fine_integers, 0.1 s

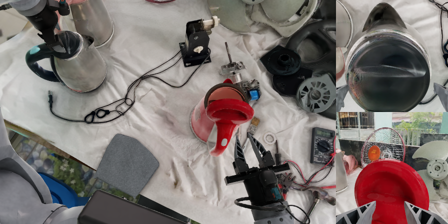R 289 -125 321, 84 52 -13, 52 -85 1, 26. L 416 456 245, 4 -5 -100, -78 -62 0, 82. Camera 97 -5 942, 30 11 -95, 34 -94 0
28902,-12491,32105,-20435,-5845,-17984,2619,41640,45564,24540,28037,-13480,912,8202

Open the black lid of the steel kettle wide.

28889,-12504,32094,-20427,-5865,-17984,2618,41821,45676,23969,28071,-13425,947,8260
